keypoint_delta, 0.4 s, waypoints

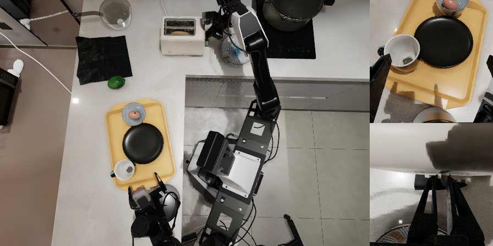R 115 906 610, -55 83 3, 3 -1 100, 10. L -152 764 -78, -44 50 75, 86 0 50, 101. Camera 1011, 0 98 18, 100 0 0

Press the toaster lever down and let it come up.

R496507500501499500500499491 L500500500504500502496500498
